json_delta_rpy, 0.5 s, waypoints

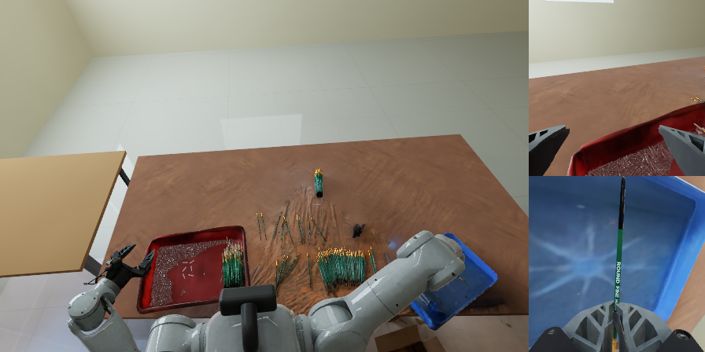R 221 -763 95, 8 -55 -83, 52 -69 50, 4. L 357 409 217, 89 -35 -28, -37 -93 -1, 79. Camera -120 -42 1152, 65 -3 -76, -8 -100 -3

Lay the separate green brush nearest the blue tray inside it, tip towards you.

{"right": {"position": {"x": 3.7, "y": 1.6, "z": -33.0}, "rotation": {"roll": 0.1, "pitch": -0.5, "yaw": -21.8}, "grip": 0.00}}
